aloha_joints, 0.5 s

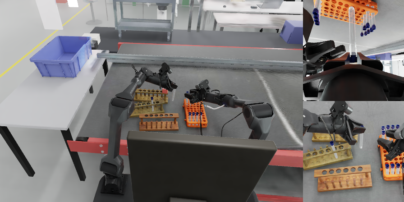R joints 9 90 -55 -73 -35 57, 419 -109 206, 68 67 -29, -71 71 0, 31. L joints -19 115 -109 -53 57 67, 442 -20 244, 27 -81 -52, 94 33 -3, 14. Camera -548 135 927, 78 -2 -63, -2 -100 0
[-0.330, 2.010, -1.902, -0.923, 0.986, 1.173, 0.18, 0.154, 1.571, -0.955, -1.276, -0.613, 0.996, 0.38]

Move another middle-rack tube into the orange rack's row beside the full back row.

[-0.391, 2.079, -2.009, -0.877, 0.912, 1.102, 0.10, 0.153, 1.583, -0.964, -1.291, -0.595, 1.024, 0.39]
